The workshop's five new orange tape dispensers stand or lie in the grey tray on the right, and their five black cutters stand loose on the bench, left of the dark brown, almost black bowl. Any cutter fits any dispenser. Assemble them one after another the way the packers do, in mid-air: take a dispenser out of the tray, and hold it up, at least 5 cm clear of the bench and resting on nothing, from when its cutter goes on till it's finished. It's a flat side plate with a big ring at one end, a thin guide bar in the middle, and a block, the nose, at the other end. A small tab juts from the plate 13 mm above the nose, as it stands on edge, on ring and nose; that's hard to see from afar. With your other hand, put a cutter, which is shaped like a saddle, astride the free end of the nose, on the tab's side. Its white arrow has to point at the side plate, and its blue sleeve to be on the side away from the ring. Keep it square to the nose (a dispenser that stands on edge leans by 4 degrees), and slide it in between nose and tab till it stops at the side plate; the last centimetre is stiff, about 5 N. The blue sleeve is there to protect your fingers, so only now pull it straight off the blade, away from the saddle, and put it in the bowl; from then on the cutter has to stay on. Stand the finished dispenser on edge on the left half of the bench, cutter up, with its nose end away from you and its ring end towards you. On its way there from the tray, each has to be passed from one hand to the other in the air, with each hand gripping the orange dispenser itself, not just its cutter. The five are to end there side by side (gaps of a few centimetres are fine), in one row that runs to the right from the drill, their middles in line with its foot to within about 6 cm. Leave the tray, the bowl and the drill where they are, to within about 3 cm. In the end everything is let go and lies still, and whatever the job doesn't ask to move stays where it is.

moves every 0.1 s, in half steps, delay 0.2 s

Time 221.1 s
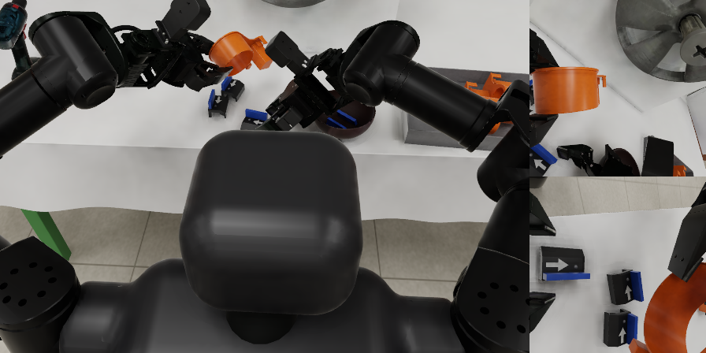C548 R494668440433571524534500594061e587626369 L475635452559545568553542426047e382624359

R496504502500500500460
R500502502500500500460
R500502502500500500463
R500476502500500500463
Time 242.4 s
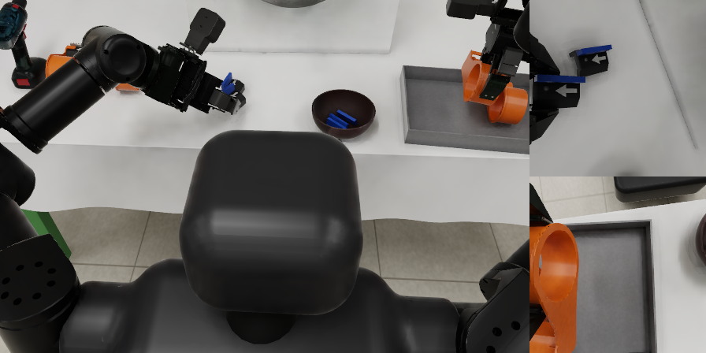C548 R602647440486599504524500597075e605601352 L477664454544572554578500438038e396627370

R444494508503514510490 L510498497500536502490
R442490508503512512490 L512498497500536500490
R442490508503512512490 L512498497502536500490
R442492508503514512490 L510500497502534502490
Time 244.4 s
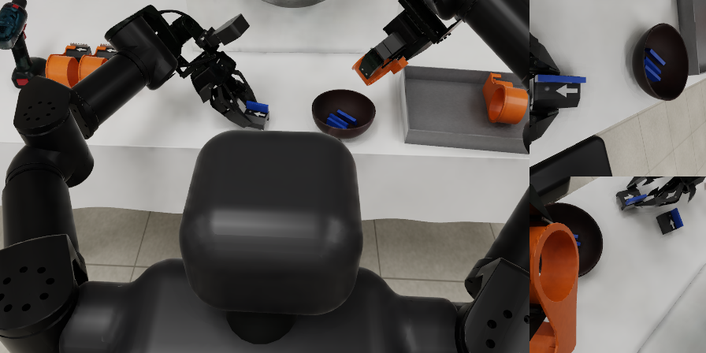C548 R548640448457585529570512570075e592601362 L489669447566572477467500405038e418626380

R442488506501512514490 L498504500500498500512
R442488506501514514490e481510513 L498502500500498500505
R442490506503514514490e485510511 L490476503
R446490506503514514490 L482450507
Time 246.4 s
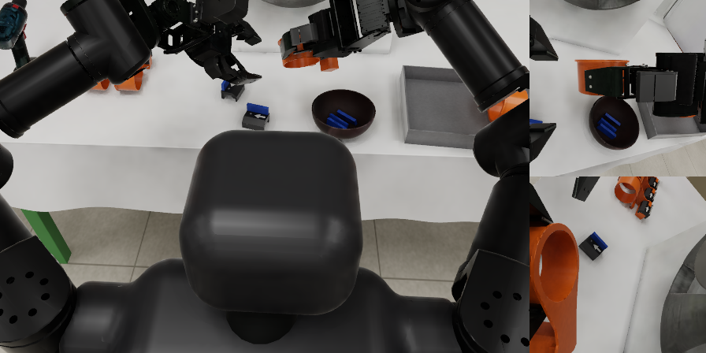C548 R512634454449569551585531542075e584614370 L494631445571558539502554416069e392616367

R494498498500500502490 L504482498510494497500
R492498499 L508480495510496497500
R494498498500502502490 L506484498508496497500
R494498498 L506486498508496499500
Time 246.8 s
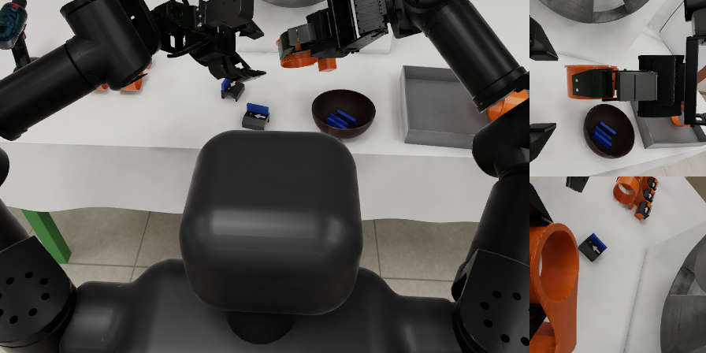C548 R511635454449569551585532542075e584614370 L495628444570554546506560420069e391616367

R494498498 L504486498508494499500
R496498498 L506484496510494497500
R496498498 L506488496506498498500
R496498498 L502496498
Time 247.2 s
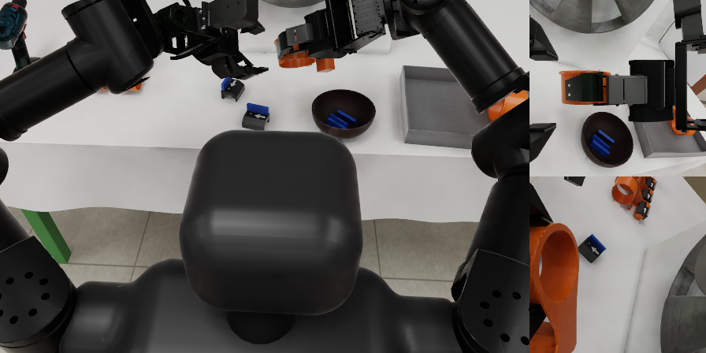C548 R510634454449568552585532541075e583614370 L496625444569550552510565424069e391616366

hold
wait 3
L515514517
L530530532500502498500
L536538532
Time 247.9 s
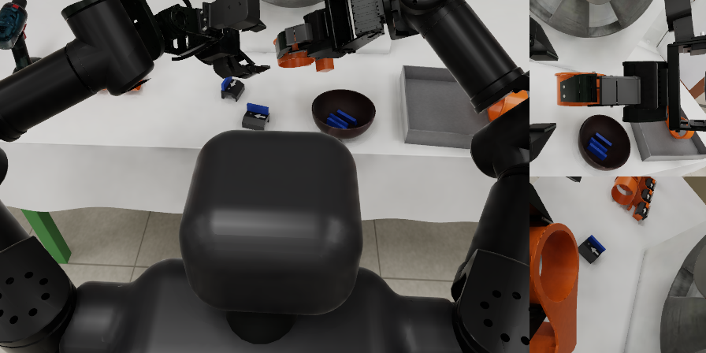C548 R509634454449568552585533541075e583614370 L497624444569549553511566426069e392616367

L534536530
L530522522
L521518517
L511510509500500500460
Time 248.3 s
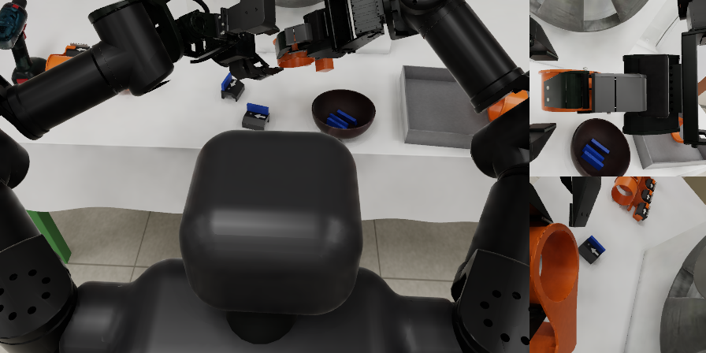C548 R509634454449568552585533541075e583614370 L504630450570548553511566425069e397618371

L504506504500500500460
L500502502500500500460
L502502498500500500460
L502502498500500500460
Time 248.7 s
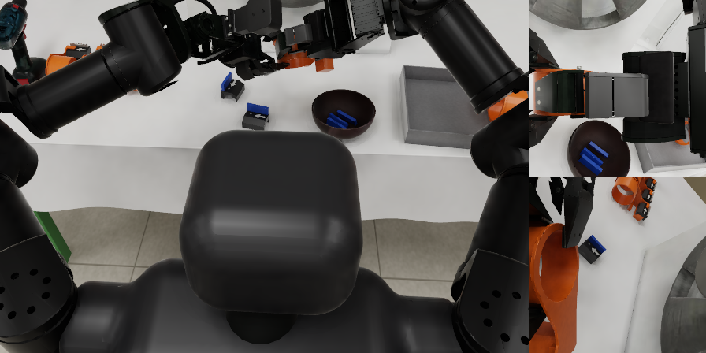C548 R509634454449569552585533541075e583615370 L506631452570548553511566425047e399619372

L502504498500500500460
R500498500502500502514
R500498500502500502513
R500498498500500500511
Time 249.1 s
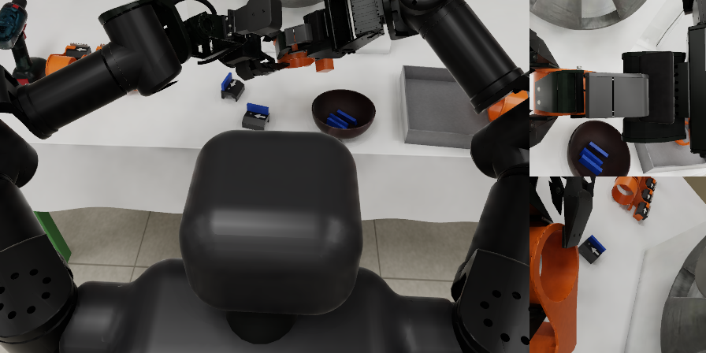C548 R509634454449568552585532541076e583615370 L506631452570548553511566426047e399619372

R506502500
R519486487 L484496495498494496490
R532470474 L465492492493490490490
R540460469 L457488491493488488490
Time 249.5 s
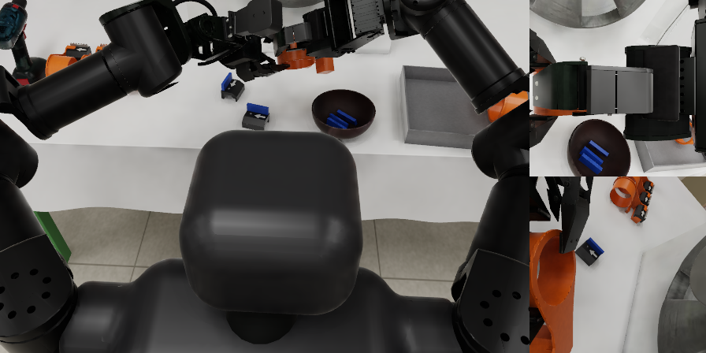C548 R509633453448568552585533542087e584614369 L505632452570548553512565425047e398620372

R540460467502498498500 L455488491495486490490
R516498475506484496473 L457490489495488490490
R497532486509472491473 L457488491495488490490
R485558493509468489480 L457490491493488490490
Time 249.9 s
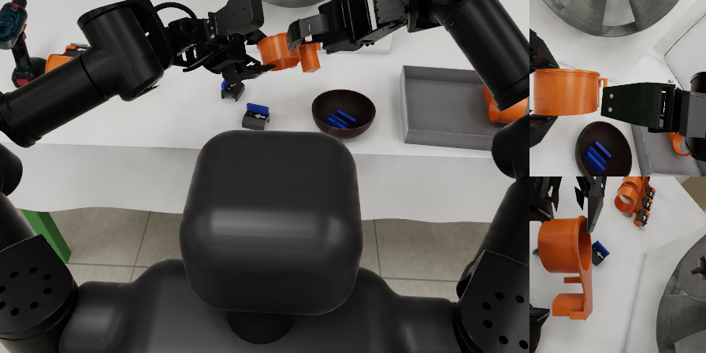C548 R515626447447567551584532545084e589613367 L497631450568546557523560423047e393621368

R480556495511468489494 L459488491493488488490e477518480
R478558494511468489500 L457488491495486488490e477520480
R478556494511468489500 L457490489495488488490
R480558493509470489500e510504495 L457490489495488490490
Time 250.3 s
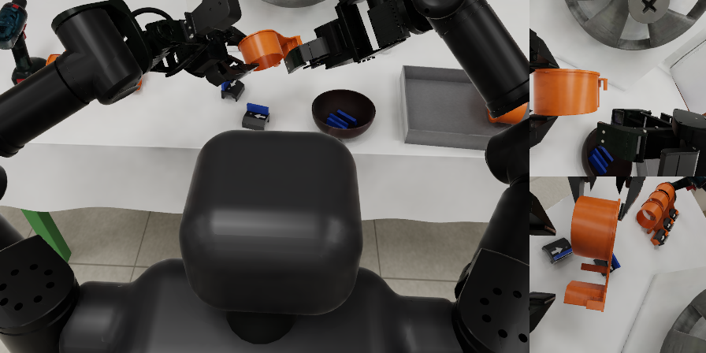C548 R511636445440567544572522565061e589616367 L488630448566544561534554423047e388623364

R482560495509470489500e512500493 L455490493493486490490
R492560497509472487500 L457488491493488490490
R492554497509476489500 L455488491495488490490
R492546497507480491500 L461490493495488490490
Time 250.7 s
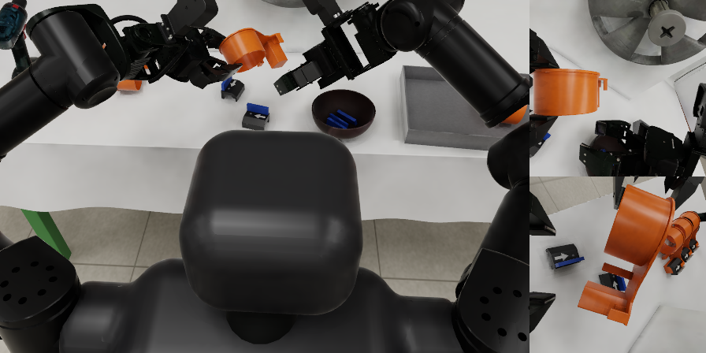C548 R506646444434568534556513582061e589618367 L480628445564543564545547424047e383625359

R496542498505484492500 L465492492495490492490
R498534500504488494500 L472492494498492494490
R498528498504490496500 L476492498498492494490
R500524498502492496500 L482494497498494496490
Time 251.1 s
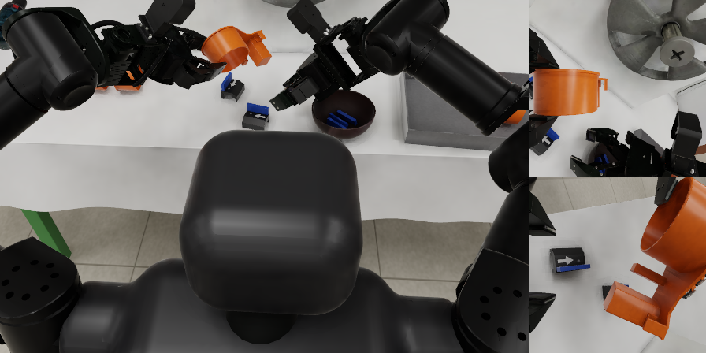C548 R503653443433569528543505590061e590619367 L473627444561542567553541426047e379625355

R502524500502492496500 L484494497500496496490
R504516502 L490496499
R502514500500498496500 L492496499500498498490
R500516500502496496500 L490494497500496498490
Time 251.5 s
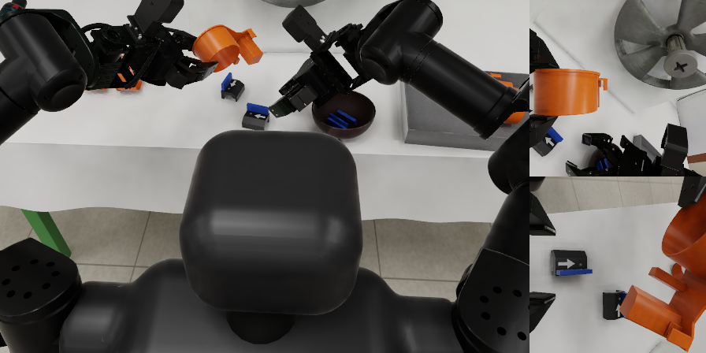C548 R502657443433569525537502593061e590620367 L469627443560541569557538427047e377625352

R500514502 L490494499
R502514500500496498500 L490496499500498498490
R500518498500494498500 L488496499498496496490
R502516500 L490494499
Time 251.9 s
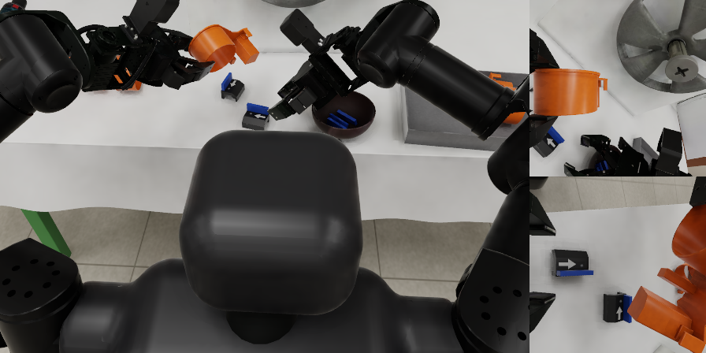C548 R501658443433570524534501594061e589620367 L467626442559541570559537428047e376625351

R504512502 L496494500
R504506502 L498496502
R504506502
R504506502
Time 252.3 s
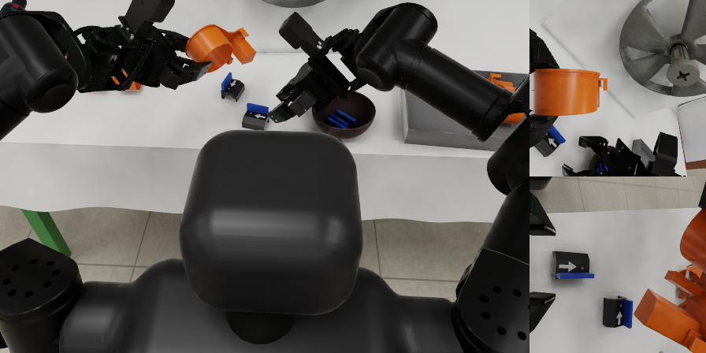C548 R501660443433570523532500595061e589621367 L466626442559541570561535429047e375625350

R504506502
R504506502
R502506502
R502504500
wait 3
R488520507
R477538512500504500500
R469544512
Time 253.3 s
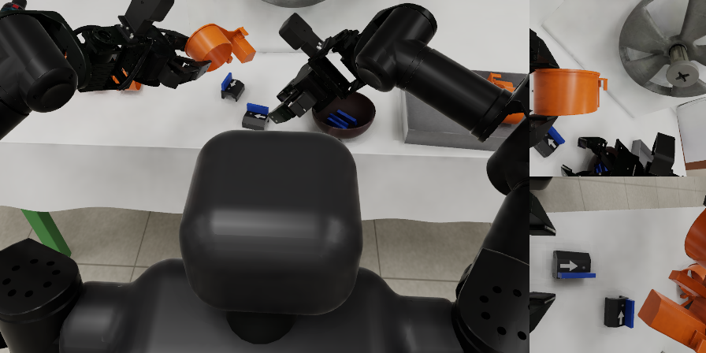C548 R501660443433570523532500595061e589621368 L466626442559541570561535429047e375625350

R467536510
R475524510
R482518505
R492508505502500500460
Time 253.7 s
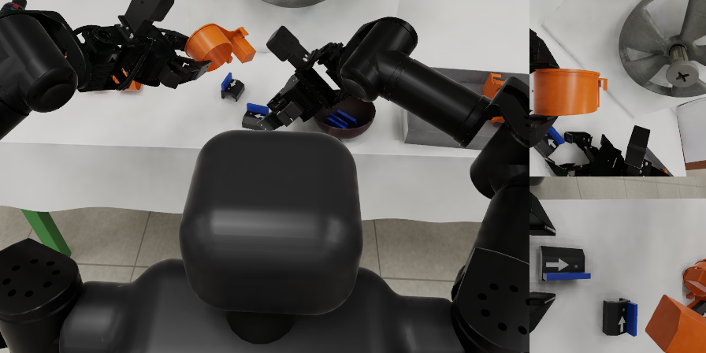C548 R495668445433571523534501594061e585625370 L466626442559540570561536429047e375625350

R498504502502500500460
R500500502500500500460
R500500502500500500463
R500476502500500500463 L510502499500488500490
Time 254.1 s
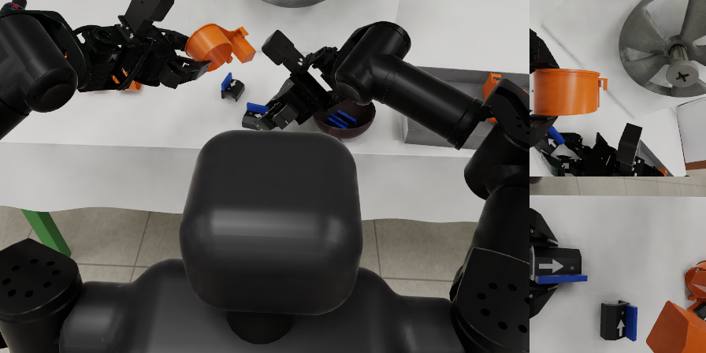C548 R493670446433571524534500594038e583626371 L466626442559540570561535429047e376625351

R502450502500500500463 L522502499500476500490
R510434503500504504490 L550512493500476500490
R520436505501506508490 L562520492500478500490
R538450505499510512490e529504486 L560528492500478500490
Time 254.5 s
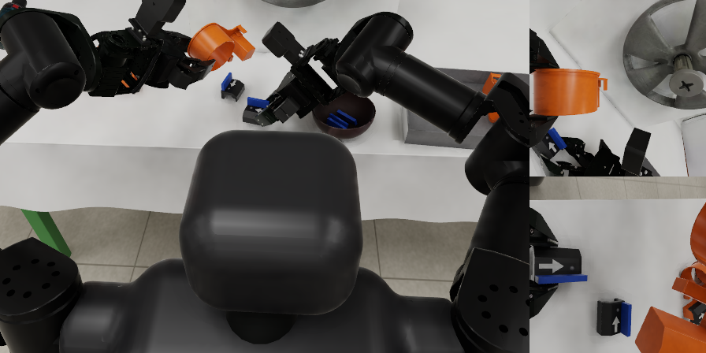C548 R494664446433571523534501594038e583623370 L469626443549540577569535437047e379626355

R548456505497512514490e537514481 L548530495500476500490
R553464506495514516490 L540528495498490500490
R555464506497516518490 L534526494498504500490
R557468506497516518490 L522520499498510500490
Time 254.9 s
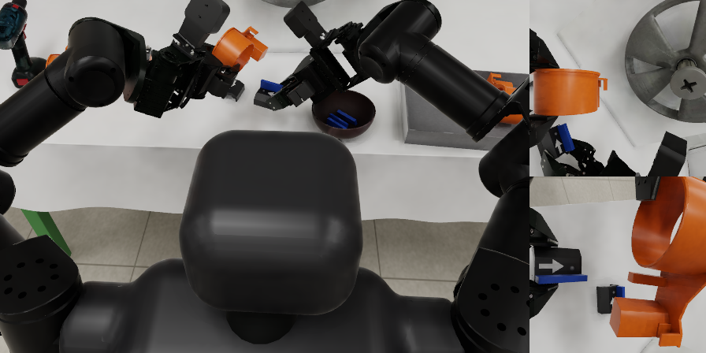C548 R502655446429565527540506591038e589623368 L479630442536538585579536450047e389629364

R553468506495516518490 L520520495498514500490
R532478506497510512490 L510514497500508500490e502516500
R524480506497512512490 L506510498500506500490e502514500
R522478506497514516490 L510508495498506500490
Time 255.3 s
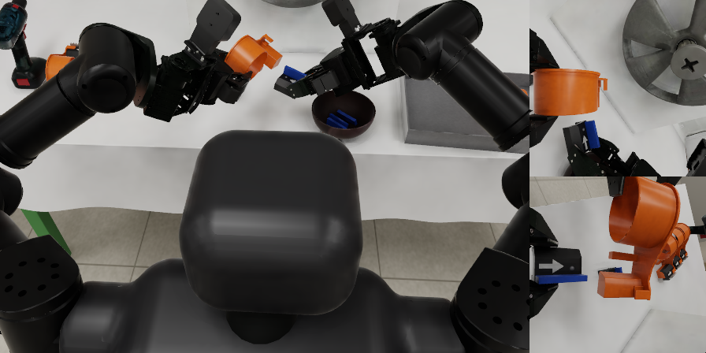C548 R512649448425558533549514586038e596626363 L484633442542539582576535445047e390631366

R526478506497514516490 L508508495500506502490
R516486503499508510490 L506508498
R510486505499508512490 L504510498500510500490
R507484508497512516490 L508510497498516500490
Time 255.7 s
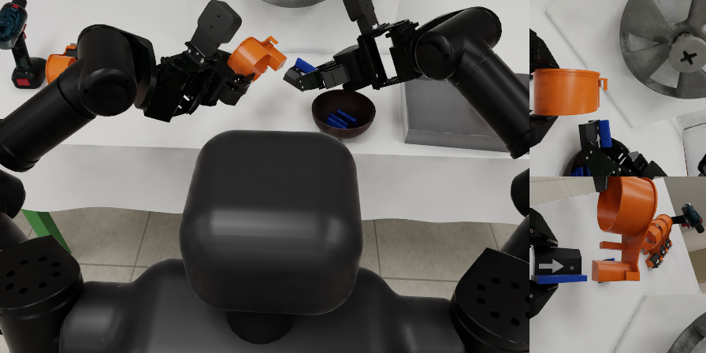C548 R516646449423551538555521581038e600628361 L485633442545538581574535442047e390632365

R509484507497514514490 L504510498498514500490
R506486506499508510490 L502506498500508500490
R504486506499508512490e502522496 L502510498500508502490
R505486508497512516490e502528494 L508510495500514500490
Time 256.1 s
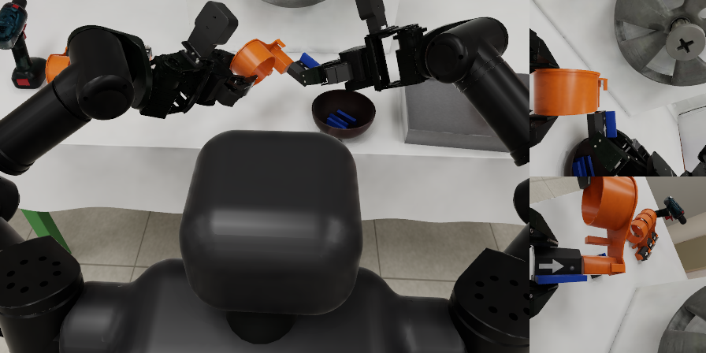C548 R517643450422545543558528576038e601631359 L487634441552538576568535436047e388632364

R502486506495514516490 L508510497500514500490
R500486504499508510490 L504512498498510502490
R502492502 L502510498
R502494500 L498504500
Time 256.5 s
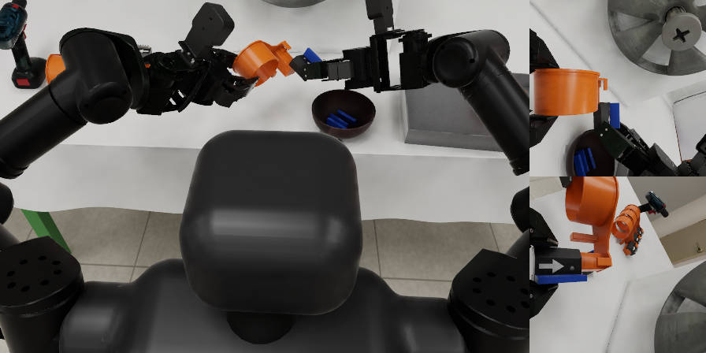C548 R518642451422539549561535570038e601635358 L488635441559538571562535430047e387633362

R502496500
R502496500
L498504500
R500496502 L498504500
R500496502
R502496502
R500496502
R500496502
R502496502
R500496502
R500496502
R502496502
R500496502
R500496502
R502496502
R502496502
R500496502
R500496502
R502496502
R502496502
R500496502
R500496502
R500496502
R498500502
R496506502500502502490
R496510500
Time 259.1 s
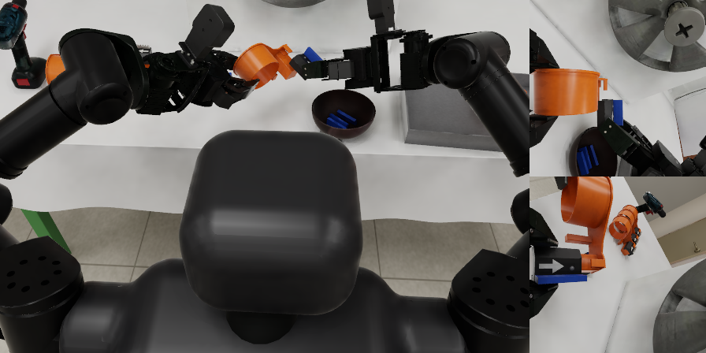C548 R518641451422538549561536570038e602636358 L488636441559539570561535429047e387632362

R494506496
R494500498
R492498497502502498490
R492496495504502498490
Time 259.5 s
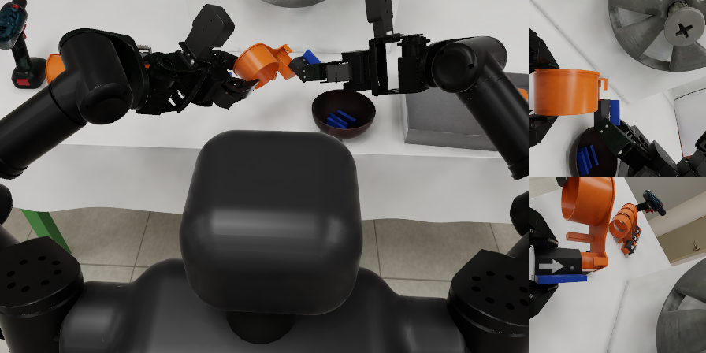C548 R518643451422538550562536570038e602637357 L488636441559539570561535429047e387632362

R490496495508502493490
R494502500511506487490
R494504500515508483490
R494508500515508483490
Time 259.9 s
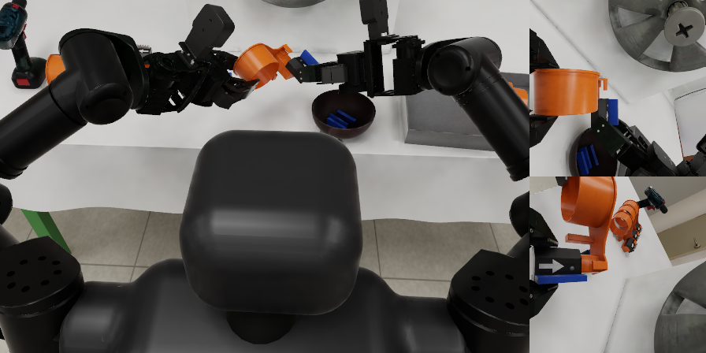C548 R516643451425539553565531569038e602637357 L488636441559539570561535429047e387632362

R492506503509504489490
R492504505506502494490
R493498509
R493496511
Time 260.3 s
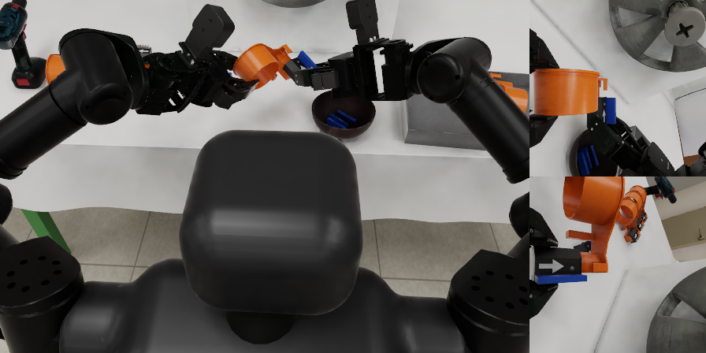C548 R515644452431541559570519568038e601638357 L488636441559539571561535429047e387632362

R493496509
R495496508
R493496511
R495496508
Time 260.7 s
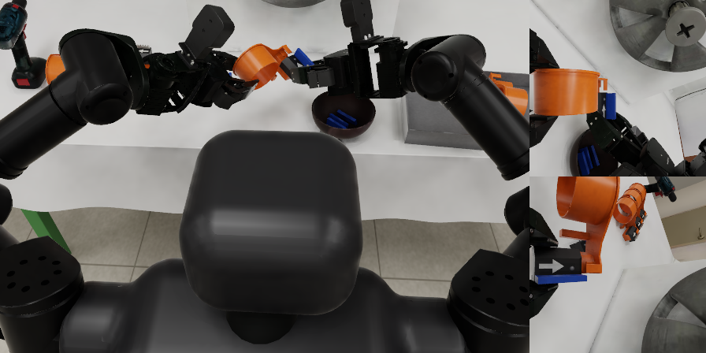C548 R513643453432541560571517568038e600637359 L488636441559539571561535429047e387633362

R495496508502498500490
R493494509
R495494508
R495494508502500502490
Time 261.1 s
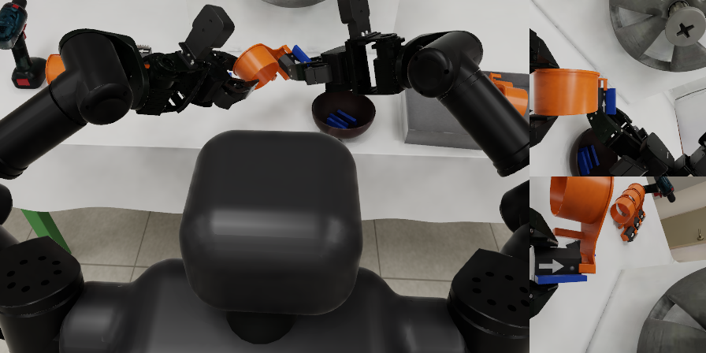C548 R512642455431541560570517569038e598636360 L488636441559539570561535429047e387633362

R493494511
R495496508
R495496508502498500490 L502502496
R493494509 L502500496
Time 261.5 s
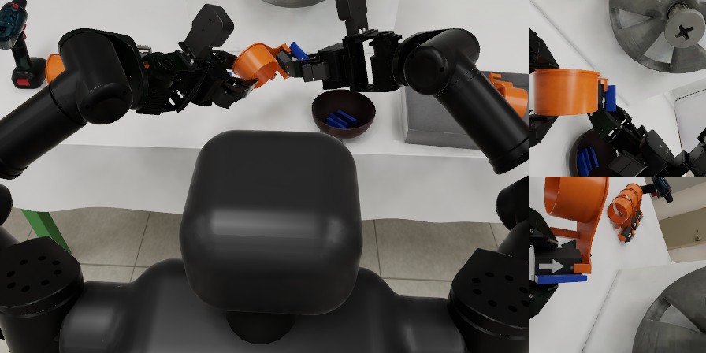C548 R511642456431540560570517569038e597636361 L488636441559539571561536430047e387632362

R495494508 L502500498
R497494508 L504502498
R498496506 L504502498
R498498504 L504502496
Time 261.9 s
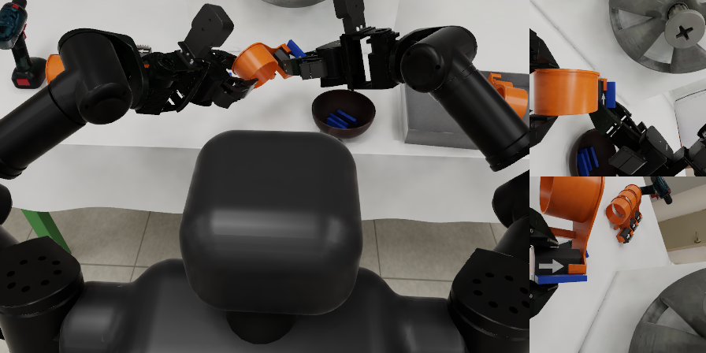C548 R510641457430540559569517570038e596636362 L487636441559539571561536430047e386632362

R500498502 L504502496
L504502496
L504502496
L504502496
L504502496
L504502496
R500498502500502500514 L504502498
R500498502500502500513 L504502498
R500498502502500500511 L504502498
R500496500 L492498507
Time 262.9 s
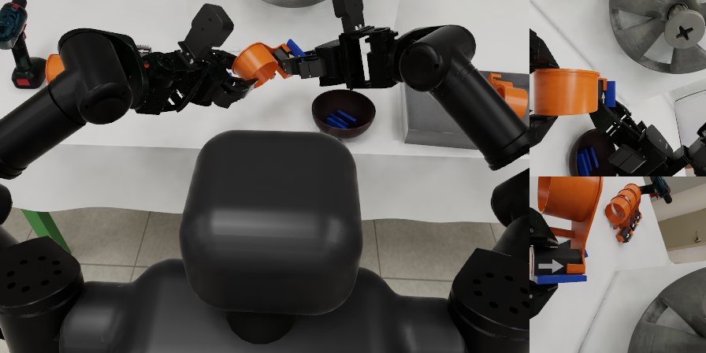C548 R509641458431540560570516570043e596635362 L488636441559539570561535429047e387632362

R506484496500502500500 L492498507
R510472493498504500500 L492498507
R516460499 L494498506
R518460503 L494498506
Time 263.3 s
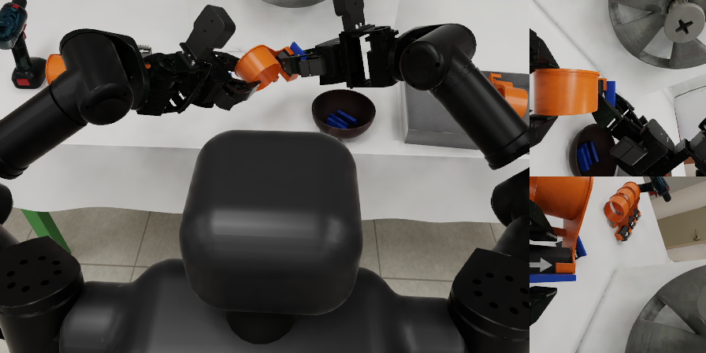C548 R510639458431540561571516569050e596635363 L489636440560539570560535428047e387633362

R519476515500500500487 L494498506
R515492521500500500487 L494498506
R507506516498502498470 L494498506
R496508506498500500476 L494498504
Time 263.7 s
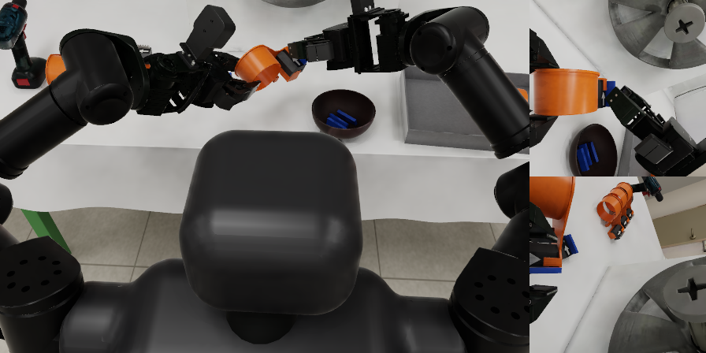C548 R513633460432539561571516569043e596631363 L489636440560539570560535428047e387632362

R496506500500498500469 L496500504
R498504500500500500479 L496500502
R500504500498500500491
R500504498498500500495
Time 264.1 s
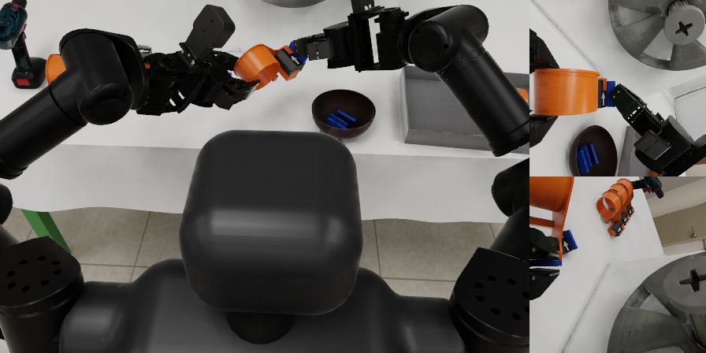C548 R513633461432540562571516568008e595631364 L488636441560539570561535429047e387632362

R498502502500500500495
R496500504500500498495
R498494502
R504488500
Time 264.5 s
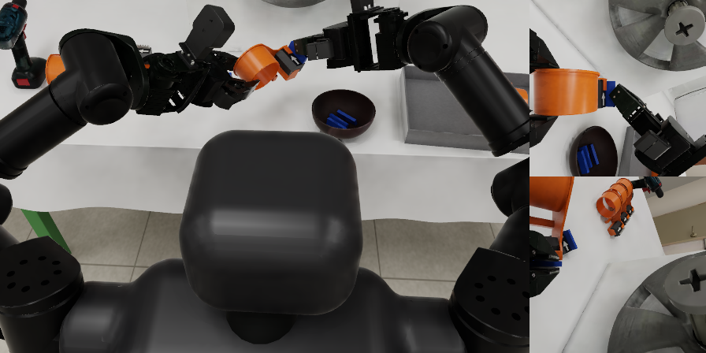C548 R513633461432540562571516568006e595630364 L488636441559539570561535429047e387632362

R508480497
R510474495
R514462495
R520458495
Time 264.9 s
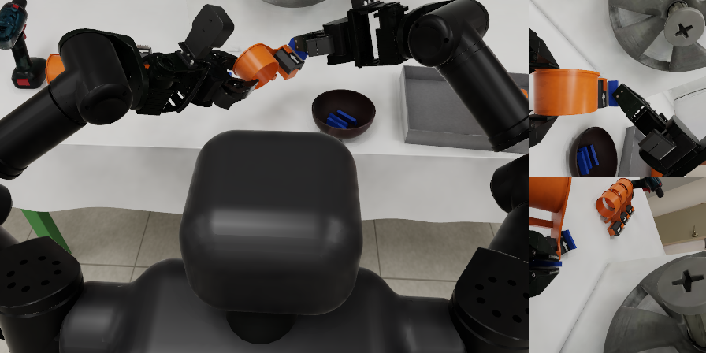C548 R513631461432541561571516568006e594628364 L488636441559539571561535429047e386633362

R533470484498496496495 L479506513502490494490
R542488475495492490495 L456512527501480490490
R549520477495492484495e519490487 L444518532499476490490
R543546477495488480495e517498487 L446516532501478490490
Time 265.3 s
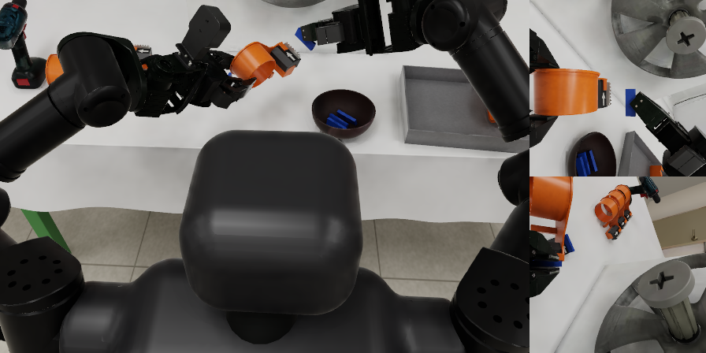C548 R518624458432543559570515570006e596624363 L485636443557537574565534433047e385634361

R538558475495486478495 L446516534501478488490
R538556475494486476495 L444518534501476488490
R538556473492486476495 L444518532499476490490
R540558475492488476495 L444518532499478490490
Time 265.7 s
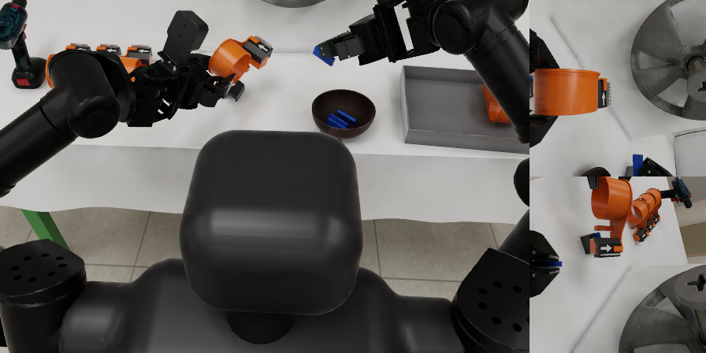C548 R526633454433554551565508576006e600622361 L474639450546532583578529445047e382637356

R539562477495488480495 L444514534501478488490
R535564478495488482496 L442516534501476490490e497528486
R527568482495492486496 L444518532501476490490e501528488
R517568487495496488495 L446516532501478488490
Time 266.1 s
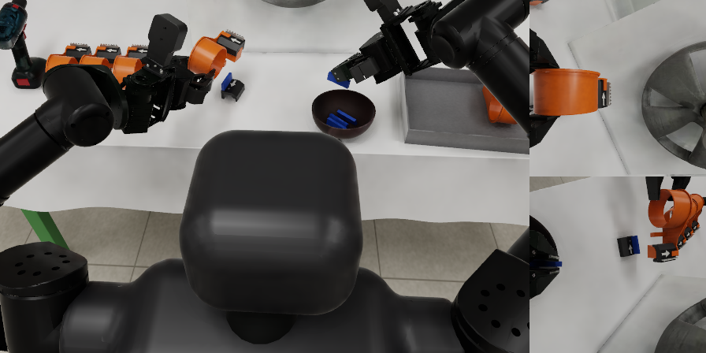C548 R533644449438566543558502582006e603621358 L462642456534528590588523459047e380640353

R509568491496498494495 L444518534501478488490
R504564494e506538494 L442516534501476490490
R506540496498500498514e504528496 L444518532499476490490
R502510498500498500514 L446516532501478488490
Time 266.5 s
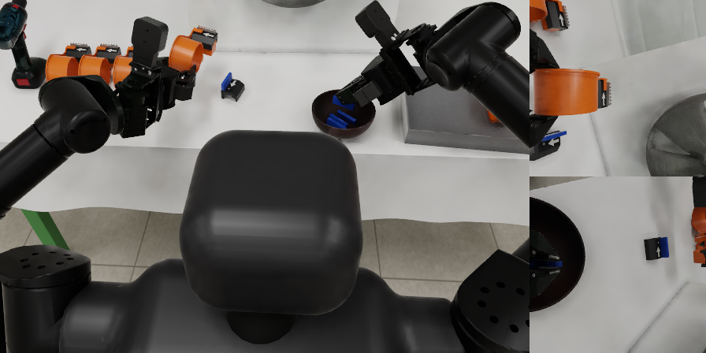C548 R536658447441570539555500583006e605624356 L451646463521525595595516475047e380645351

R500494500502498500512 L454516529501482490490
L460520525500484494490
R502484498 L471520520500490496490
R502468498 L479520517502494496490
